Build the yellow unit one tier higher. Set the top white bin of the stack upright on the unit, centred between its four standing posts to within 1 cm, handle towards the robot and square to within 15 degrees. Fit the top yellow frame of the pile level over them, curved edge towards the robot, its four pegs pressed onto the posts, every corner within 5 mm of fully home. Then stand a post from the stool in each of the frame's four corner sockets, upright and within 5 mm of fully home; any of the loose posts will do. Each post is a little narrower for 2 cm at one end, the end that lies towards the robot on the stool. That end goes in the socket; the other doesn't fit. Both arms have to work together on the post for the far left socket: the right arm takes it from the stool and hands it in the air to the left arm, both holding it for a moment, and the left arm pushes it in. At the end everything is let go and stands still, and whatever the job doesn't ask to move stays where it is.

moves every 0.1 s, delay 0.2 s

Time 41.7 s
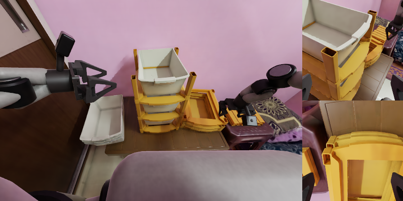C546 R597619330502600506400501509089e617528260 L465548319579529553557496418089e425505206

R499506503 L486502493501497495500
R498507501502501500500 L486504492500497495500
R499507502 L486504492500496495500
R499507502502500500500 L486504492501496495500
R500507502502500500500 L486504492501497495500
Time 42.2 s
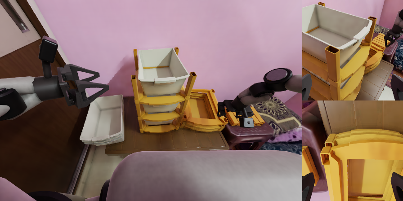C546 R597621332503600509401502510089e618529260 L460549315579522557560492420089e427506203

R499507502502500500500 L485504492501497495500
R498507502502500500500 L486504491501497495500
R498507502502501500500 L487505491500497495500
R497507501502501501500 L487505491500497495500
R498508501 L487505491501497496500
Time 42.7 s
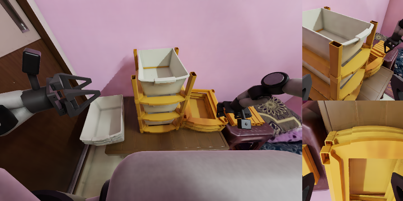C546 R598624333504599513401502512089e618530260 L454551311578514561562488423089e429507200

R498508500502500500500 L486506491501497496500
R498508502 L486505492501497495500
R498508501502500500500 L487505492501497495500
R499505501 L491503494500498497500
R498506500 L491504493500498497500
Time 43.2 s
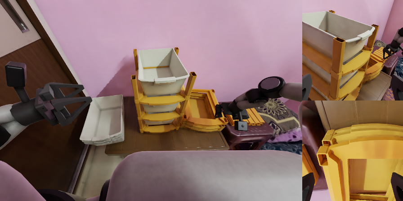C546 R598627334504599516401502512089e618532260 L449554307576507564564485425089e430507199

R498507501501500501500 L489504492501497496500
R498508502502500501500 L486506490500497495500
R498508502502500500500 L487505491501497495500
R499507502502501500500 L487505491501497495500
R498508501 L488506491500497496500e499494506
